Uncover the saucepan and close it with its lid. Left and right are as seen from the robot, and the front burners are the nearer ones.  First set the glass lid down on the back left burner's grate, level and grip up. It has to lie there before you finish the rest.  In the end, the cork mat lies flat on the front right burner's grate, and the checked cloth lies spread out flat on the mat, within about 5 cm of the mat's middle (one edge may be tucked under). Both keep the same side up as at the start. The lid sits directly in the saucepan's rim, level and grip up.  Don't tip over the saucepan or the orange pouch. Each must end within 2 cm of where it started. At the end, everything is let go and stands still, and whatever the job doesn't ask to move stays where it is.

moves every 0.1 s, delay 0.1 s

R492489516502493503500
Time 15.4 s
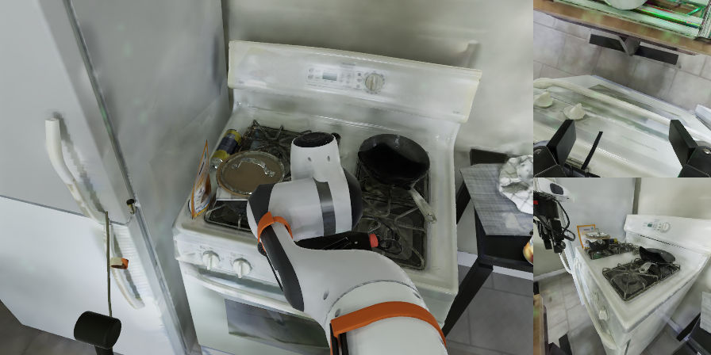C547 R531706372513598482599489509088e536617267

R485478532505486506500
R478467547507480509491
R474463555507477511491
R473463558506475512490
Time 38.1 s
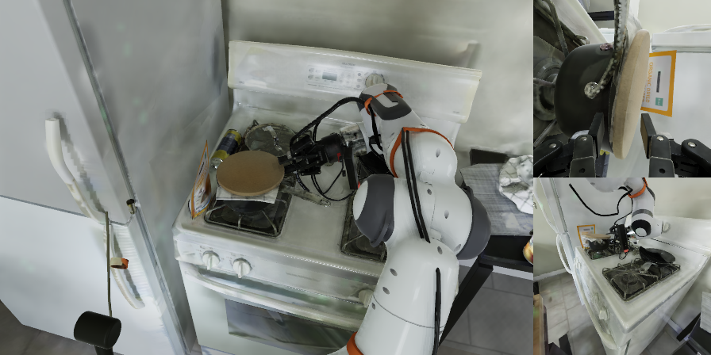C547 R509707458406528481527596506036e564640362

R500500499500500500463
R501500500500500500473
R501499500500500500482
R501500500500500500487
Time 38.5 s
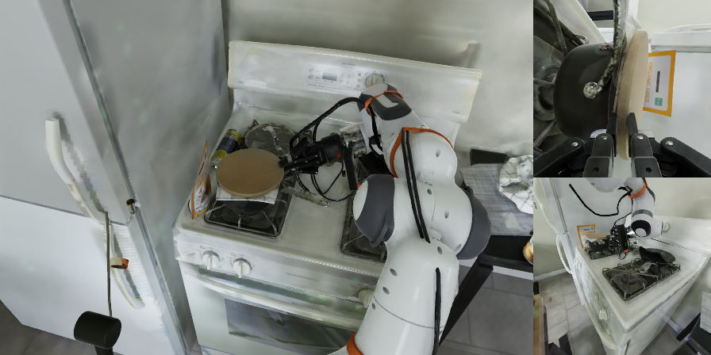C547 R509707458406528481527596506012e564640362

R501501500500500500488
R501501500499500500488
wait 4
R501482500
R501463500
R501445500
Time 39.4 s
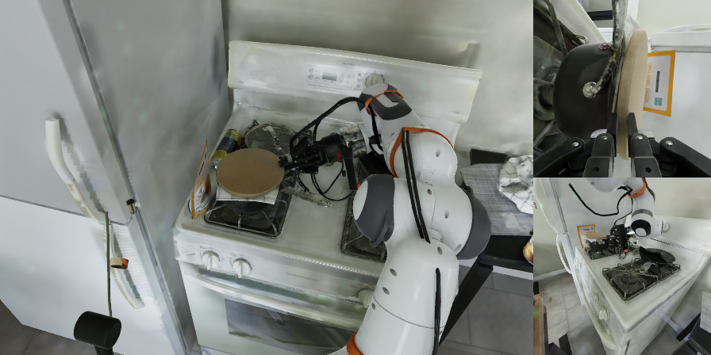C547 R509706458406528482527596506012e563639361

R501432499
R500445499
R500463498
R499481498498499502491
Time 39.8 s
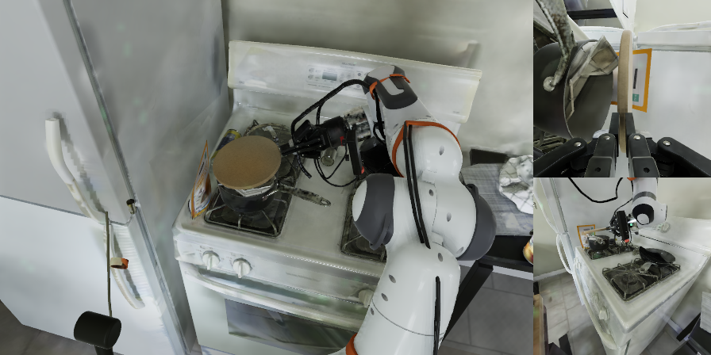C547 R510691458406530483529595507000e562635358

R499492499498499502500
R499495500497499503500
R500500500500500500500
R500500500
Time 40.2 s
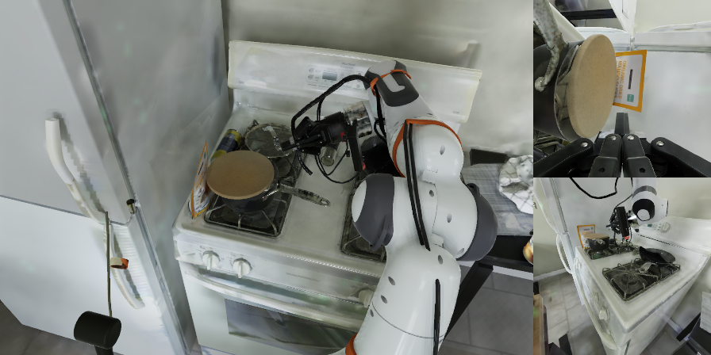C547 R509690458406530482529595507000e562634357

hold
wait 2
R488497493501508501514
R477495485501516502506
R468492477502523503508
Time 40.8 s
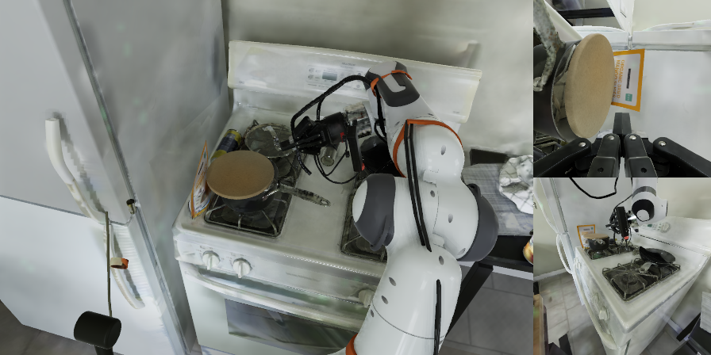C547 R507689458405527487526596505011e560631354

R464492468503526502500
R465493462503528500510
R467496459503529499506
R470499457503529499509
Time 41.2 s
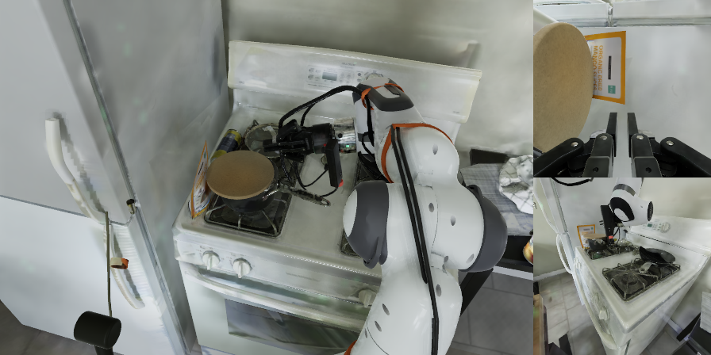C547 R497685454402520507520598499015e554621341

R471501457503529499505
R471503457503529499511
R471503457503528499506
R471503456503528499511
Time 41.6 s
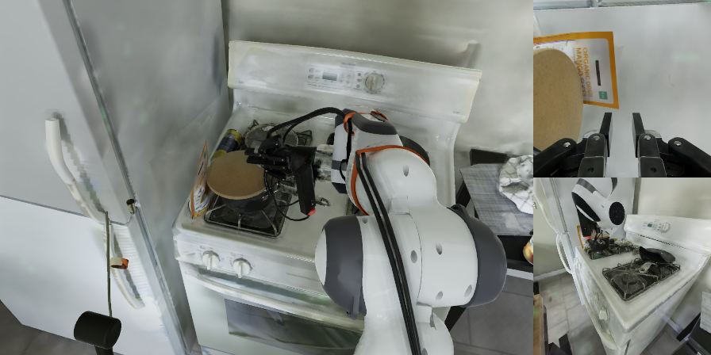C547 R486685445407516534515599494025e542611321

R472502456503528499505
R474503458503527499509
R476504460503526499506
R480514467504521499506
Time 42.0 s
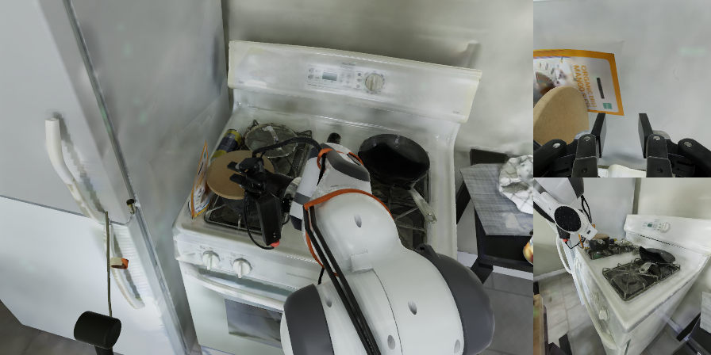C547 R477689435421514560510599490037e531610301

R484521474504516499500
R489520484503510499500
R494521494503505499500
R495518502503502499500
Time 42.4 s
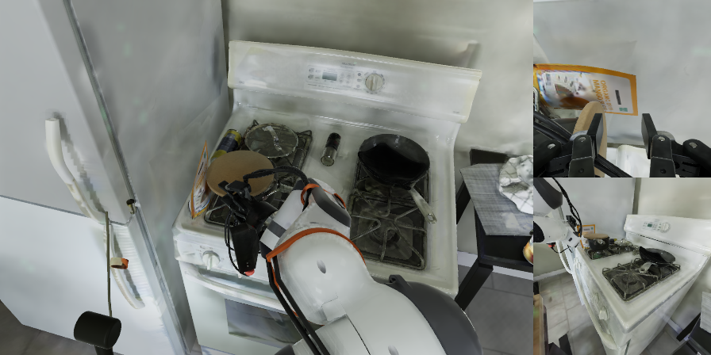C547 R473697426433514573508599489041e527611292

R494516505
R493513507
R492510508503499501500
R492506508503499501500
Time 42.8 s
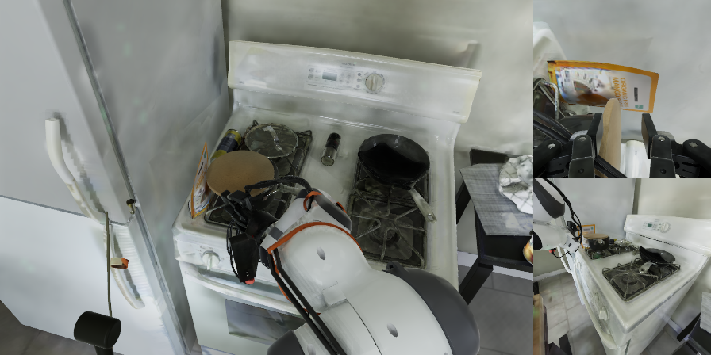C547 R474704426434515574510599488041e528610296

R491503507504498501500
R490501507504498501500
R490500507504498502500
R491500507504499502500
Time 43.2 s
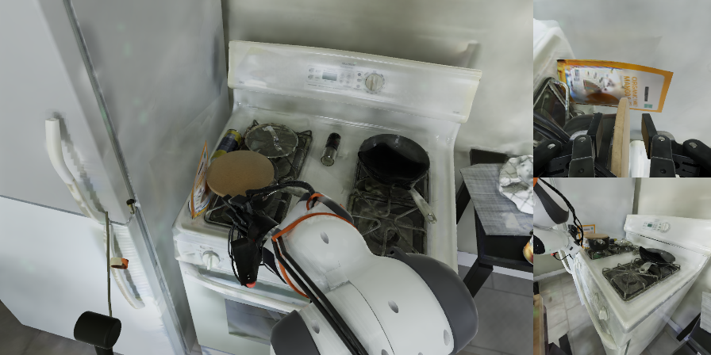C547 R475708426434516574510599488041e529610301

R491498507504499501500
R491495507504499501500
R490492507504498501500
R490490507504498501500
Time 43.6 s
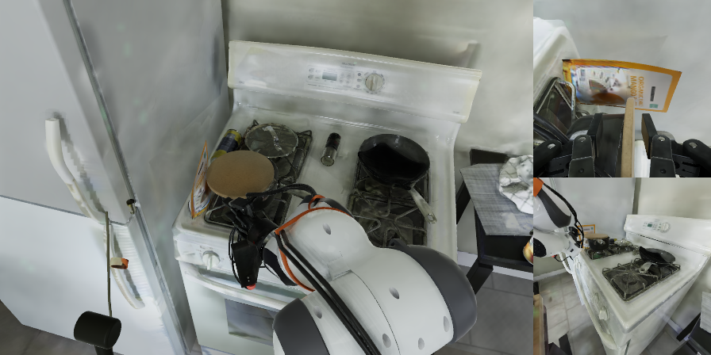C547 R475710426434516574510599488041e529610303

R490489507504498501500
R490489507504498501500
R492491506503499501500
R494495505
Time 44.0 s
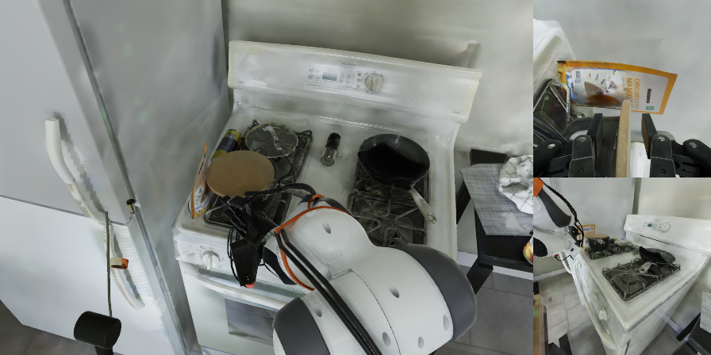C547 R473708427433514573509599490041e529610304

R497498503
R499500502
hold
hold
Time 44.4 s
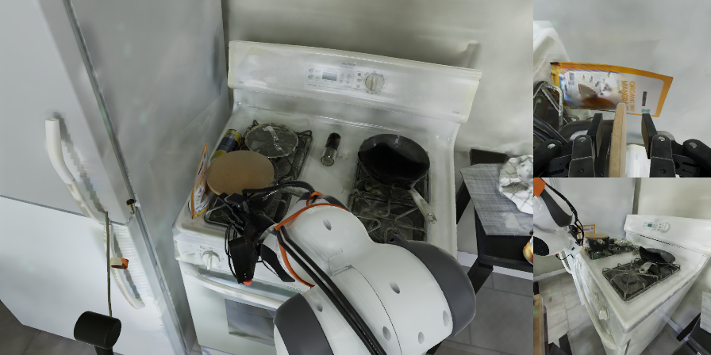C547 R472707428433512573509599491041e529610305

hold
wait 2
R500499505500500500495
R500499510500500500495
R500500514
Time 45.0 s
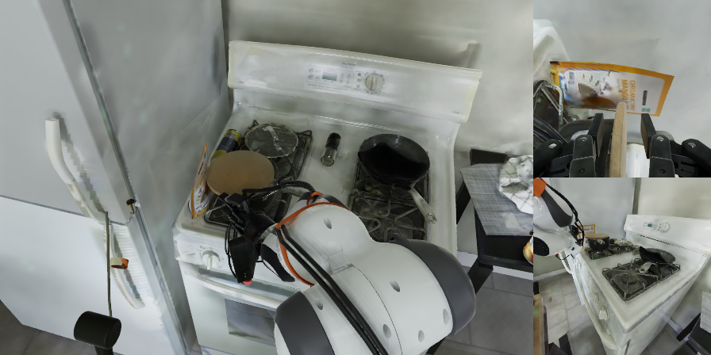C547 R472707428433512573509599491038e530610305

R500502514
R499503513
R499504512
R499504512
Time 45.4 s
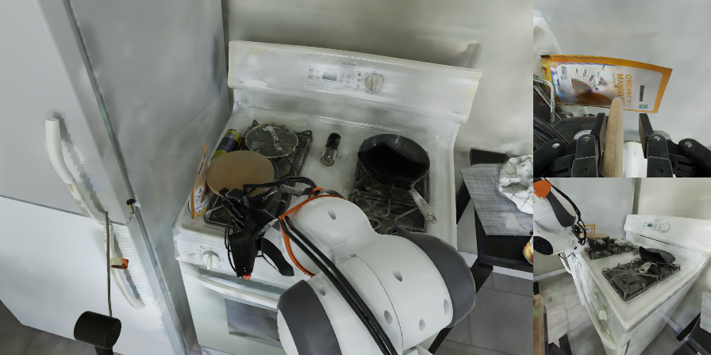C547 R472706432434511574507599492036e531610309

R499504511
R499505508
R499505505498498498500
R499505502498498498500
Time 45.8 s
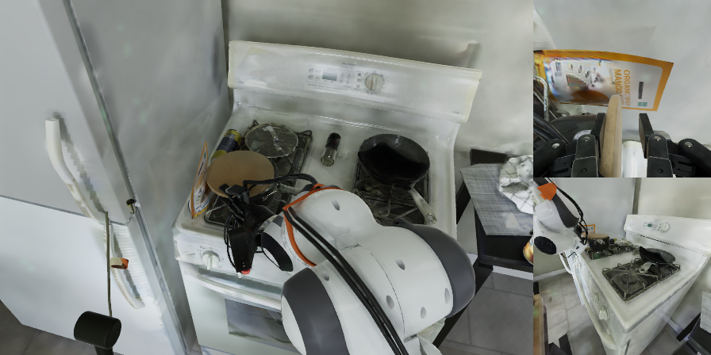C547 R472706435434510575506600492036e532610312

R500505501498498498500
R500505500499498498500
R500504500499498497500
R501504500499498498500
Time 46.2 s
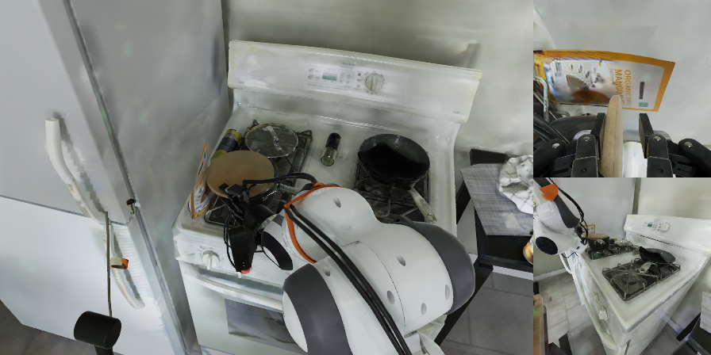C547 R472707435434510574507599492036e532610313

R501503500
R501502501
hold
hold
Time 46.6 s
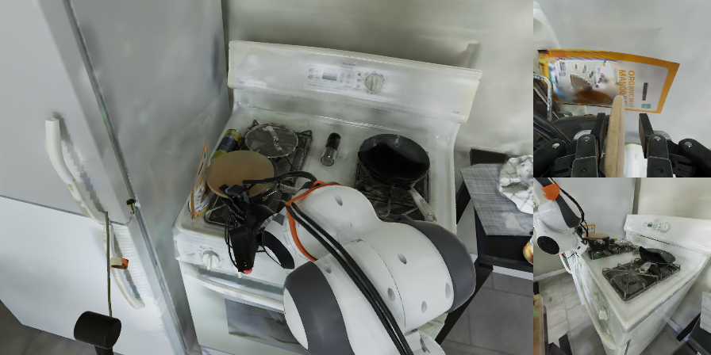C547 R472707435433512573509599492036e532610313

hold
hold
hold
R500499499499500500464
R500499499499500500464
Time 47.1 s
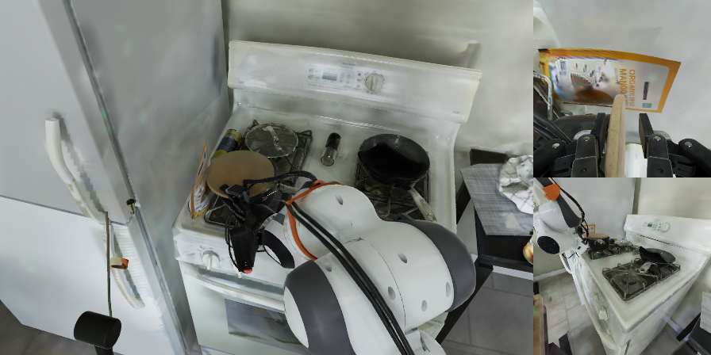C547 R472708436433512573509599492033e532610314

R499499499499500500467
R499499499500500501476
R499498498500500501486
R499498498500500501489
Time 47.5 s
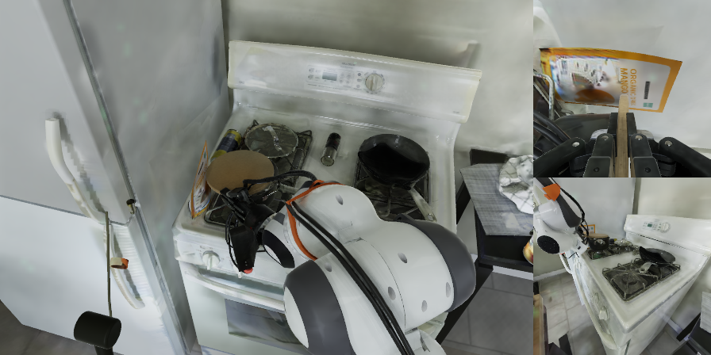C547 R472708436433512573509599491011e532610314

R499498498500500501489
R499499498500500500489
hold
hold
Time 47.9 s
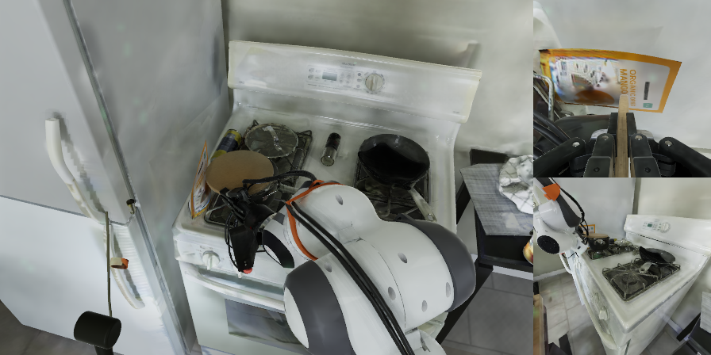C547 R472708436433512573509599491011e532610314

hold
hold
hold
hold
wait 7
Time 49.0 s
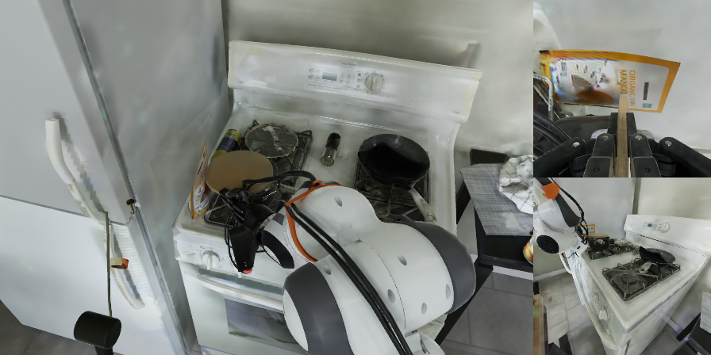C547 R472707435433512573509599491011e532610312

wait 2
R500487501
R500475501
R500463501
R499455501
R499452500
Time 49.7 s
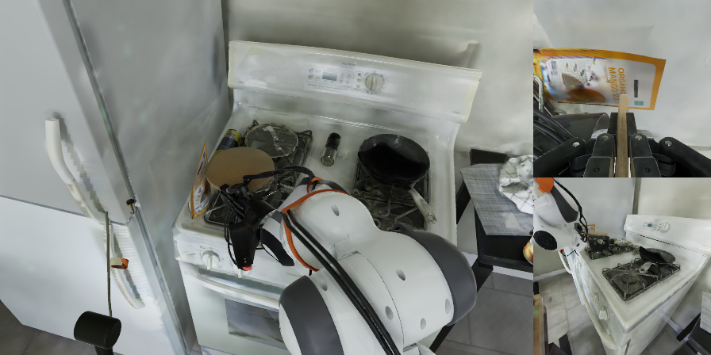C547 R472700435434512574508599491011e530610306

R499453500
R499467500
R499481500
R499494501
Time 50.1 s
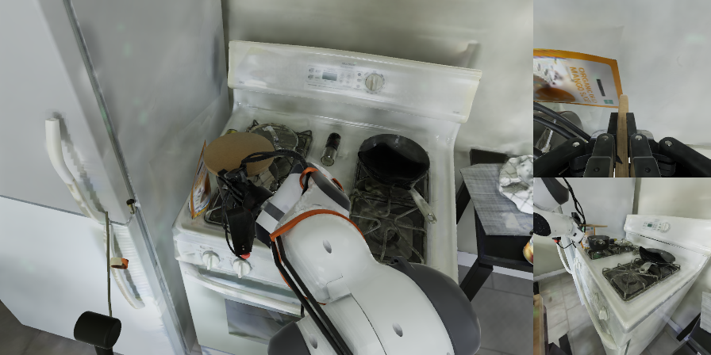C547 R472688435434511574507599492011e528610296

R499501502
R499504503
R499504503
R499504503
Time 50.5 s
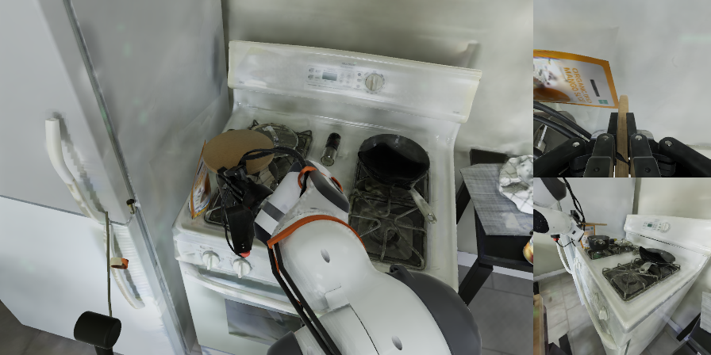C547 R472688434434512574508599492011e527611294

R499503503
R499502504
R498501504
R498499503
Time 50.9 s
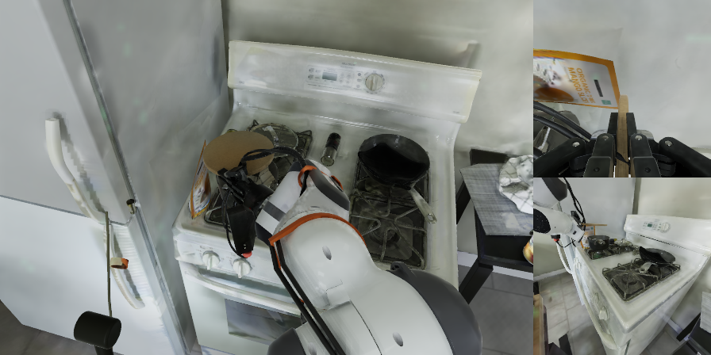C547 R472689435433513573509599491011e528610295

R499499502
hold
hold
hold
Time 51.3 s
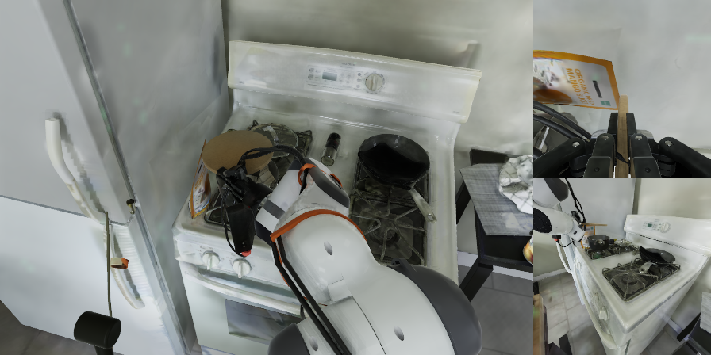C547 R472689435433512573508599491011e528610296

hold
R514493499
R528487497
R539480496
R546481491500501500490
R548484486
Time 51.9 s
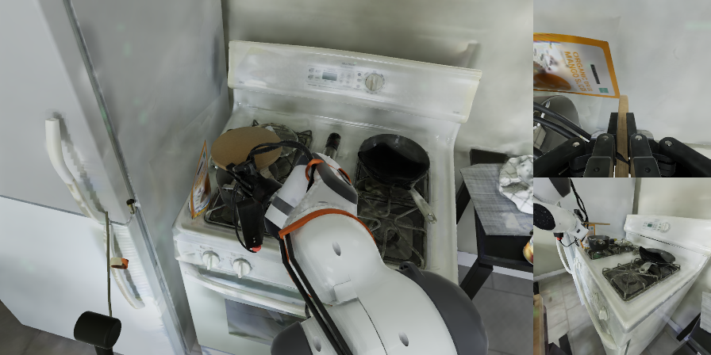C547 R479686437433514573510599491011e529610295

R549488481500499501490
R534492481
R534494481
R534495480500498503490
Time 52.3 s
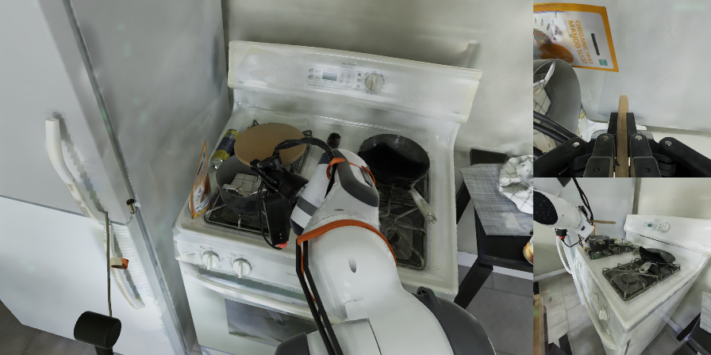C547 R493683436435516574512599490011e529611290

R541495480
R532494482
R532495480500499502490
R532497478
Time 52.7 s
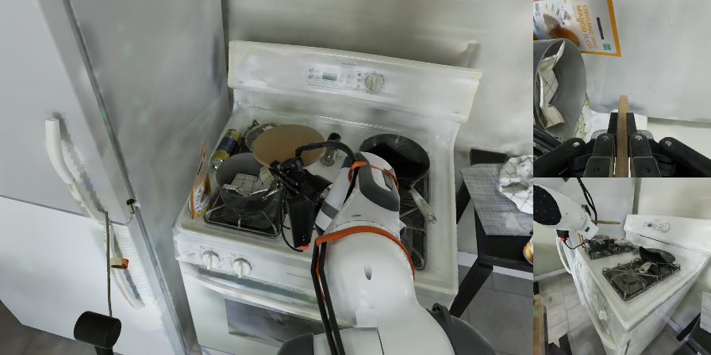C547 R506683434435516574512599489011e529611287

R538498476
R529497479500499503490
R529499477500499503490
R529501475500498503490
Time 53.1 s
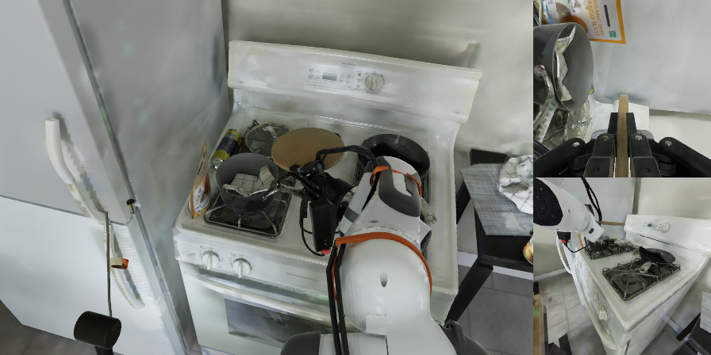C547 R518683431435518574513598488011e530611285

R535502473500498503490
R527500477501498503490
R527502476501498503490
R526503474501498503490
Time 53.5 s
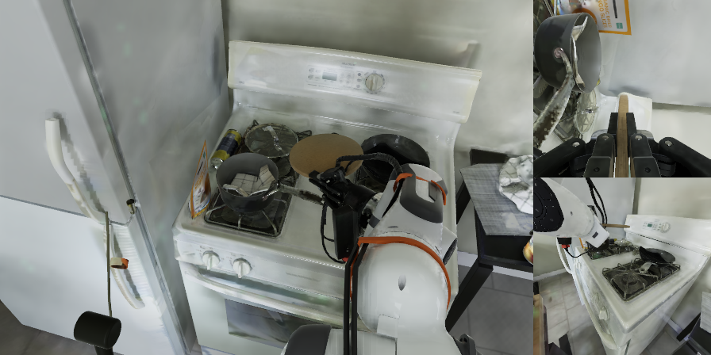C547 R528684428435519574513598487011e530611285

R531505471500498502490
R523503476501498503490
R524504476501498503490
R525505475501498503490
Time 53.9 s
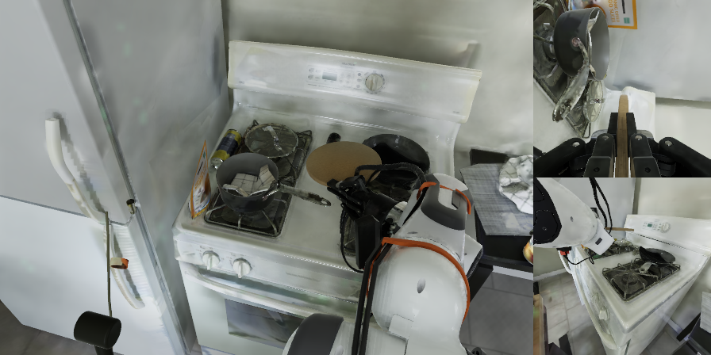C547 R539687422435520574514598486011e531611285

R531507473501498502490
R523505479501498503490
R523510480502498503490
R522516481502498502490
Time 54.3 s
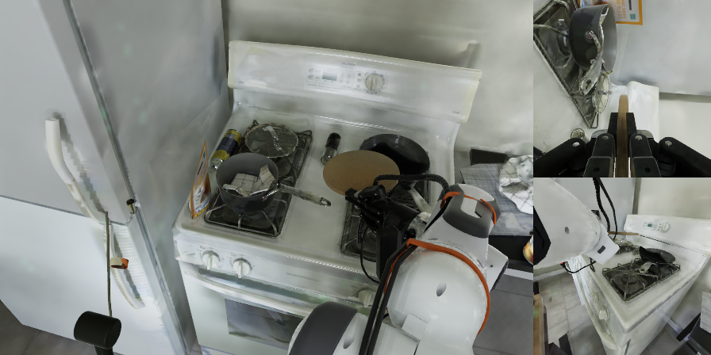C547 R549689417436521574514598484011e533611286

R527521479502498502490
R520515484503498502490
R515522488503498502490
R509528491503497501490
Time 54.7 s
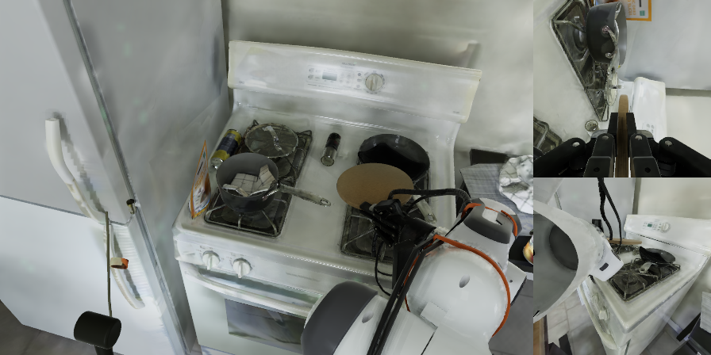C547 R557696412436522574514598483011e536610291

R508536492503497501490
R505527494503497501490
R503530496503497502490
R500533498503497502490
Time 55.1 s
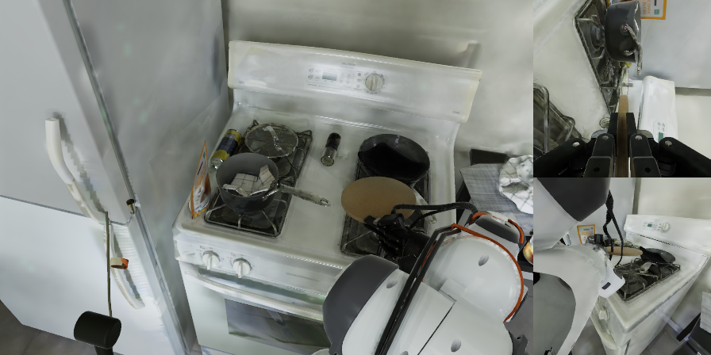C547 R560707410436524573515597482011e542609298

R498536498503497501490
R498529499504498502490
R502525500504499502490
R506519502505499502490
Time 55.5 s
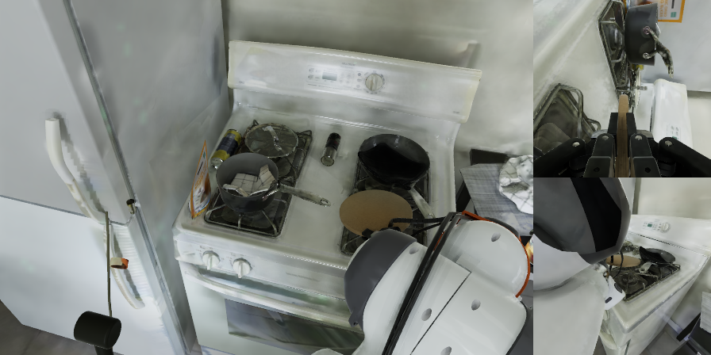C547 R560717409435525572516597480011e548609305

R508514503505500502490
R508511503505500503490
R505505502505500503490
R505501502506500503490
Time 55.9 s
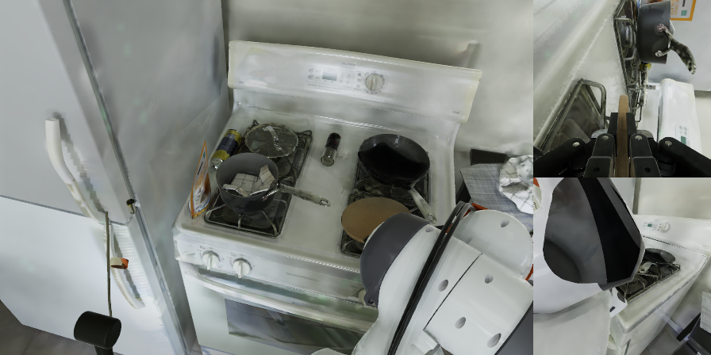C547 R563724409434525571516597480011e554610312

R506500501505500502490
R507500501504500502490
R508501500504500502490
R508502499503500502490
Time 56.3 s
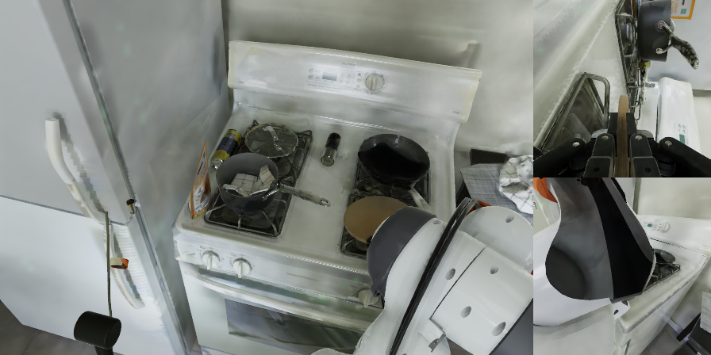C547 R565724410434524572516597482011e556611315

R508503498503500502490
R505502497503500502490
R503502497503500502490
R501502497
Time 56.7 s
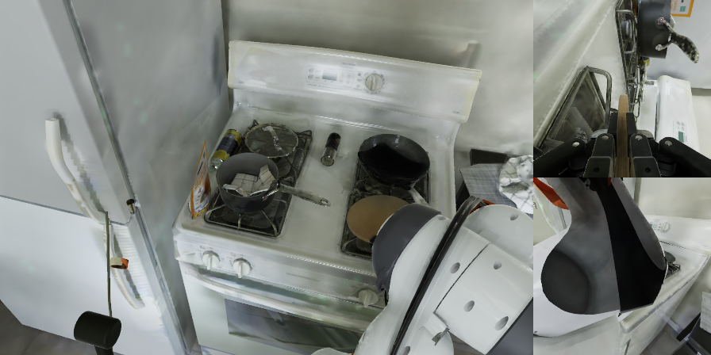C547 R567725410434523572515597483011e558612316

R500501497
R500501497
R500501497
R500501497
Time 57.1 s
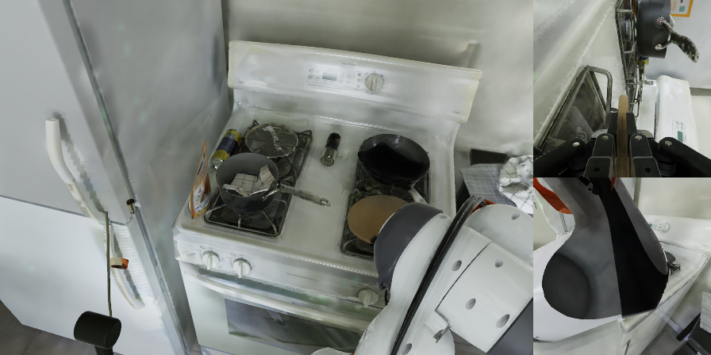C547 R567725410434522572515598484011e559612317

R500500498
R499500498
hold
hold
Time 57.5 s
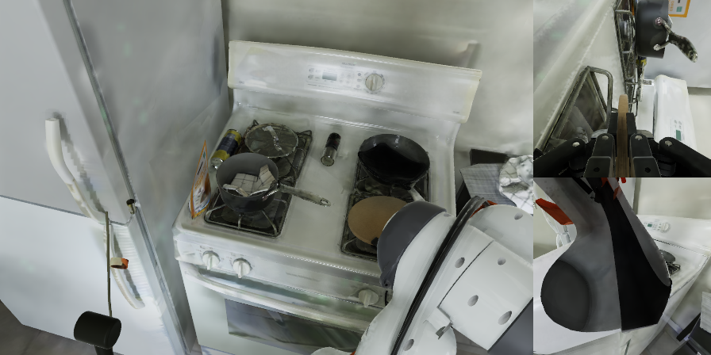C547 R567725409434520572514598485011e559612318

hold
hold
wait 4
R499502500495501499514
R499506500491501498500
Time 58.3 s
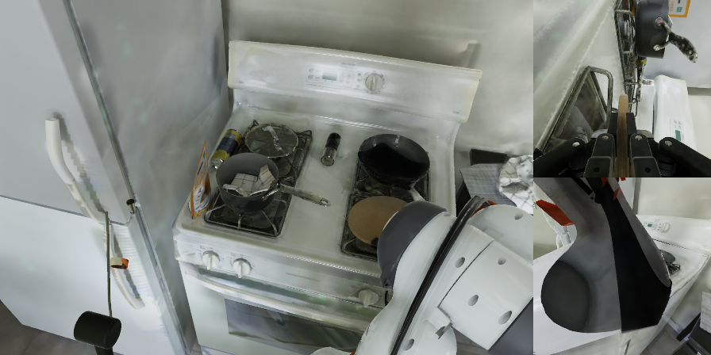C547 R567725409434520572514598485011e559612317

R499507500489502498500
R498509500486502498511
R497511500484503497505
R496511499484503497500
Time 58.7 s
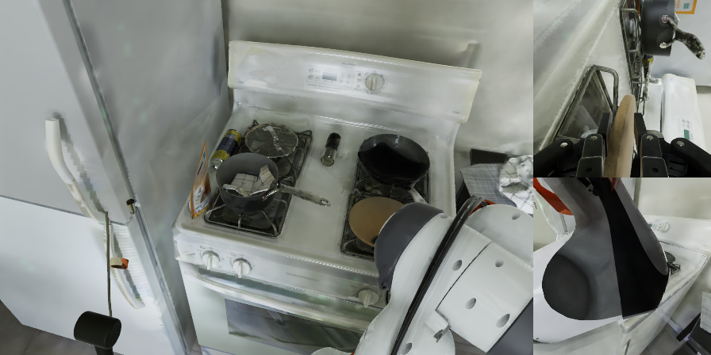C547 R568727410435527571515596477030e558612316

R496508498488502498500
R496505497491502499500
R496503497494502500500
R496502498495501500500
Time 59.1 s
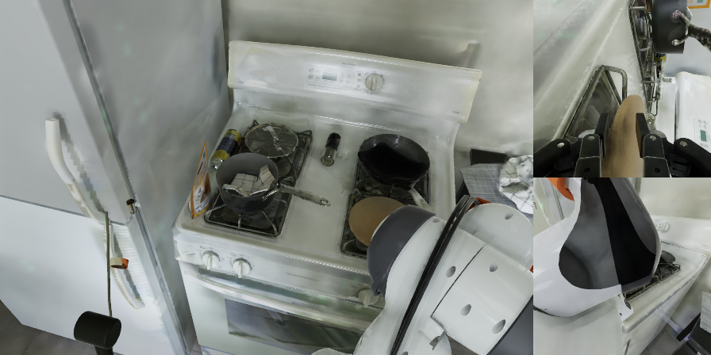C547 R568729410436533570517594471030e556611315

R496502498495501500500
R496502498496501500500
R496501499
R497500500
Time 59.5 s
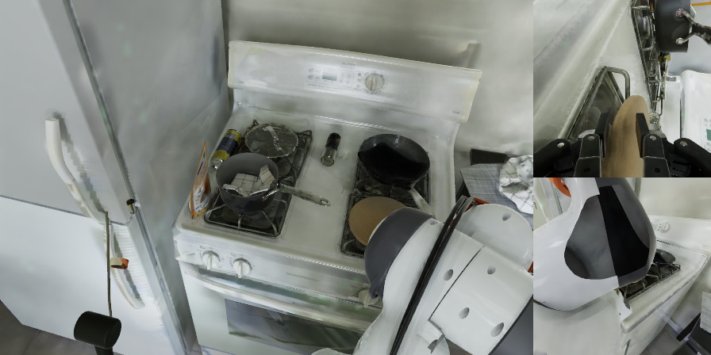C547 R567729409437536569516593467030e555611314

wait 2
R501498502
R502498502
R502498502
R502498502
R502498502
R502498502
R502498502
R502497492
R501495482
R501476479497500497500
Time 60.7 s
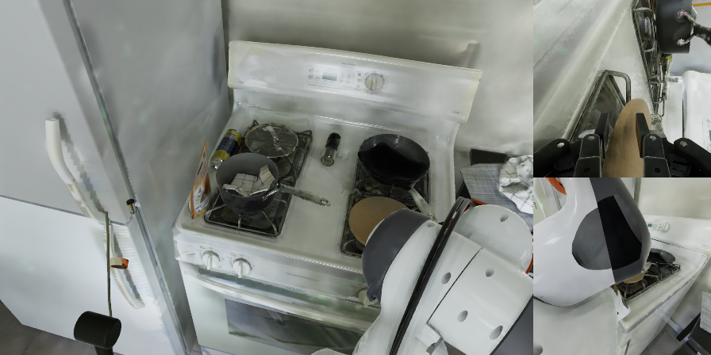C547 R567730408437536569516593466030e553610312

R501458478495501494500
R496436486491502489500
R491423493489503485500
R475423503487504483500
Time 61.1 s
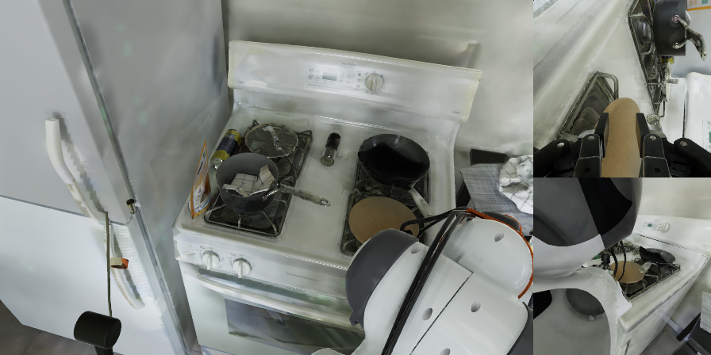C547 R568717406440546565523588459030e542610299

R461430510487504483500
R455450513488504485500
R456467513489503488500
R461480513490503490500
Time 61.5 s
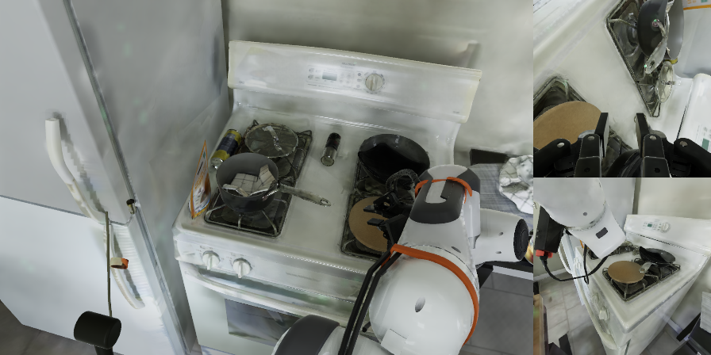C547 R556696411450562561535578449030e525614281

R474490510493502493500
R475491513493501493500
R472491517492501493500
R466488521491501492500
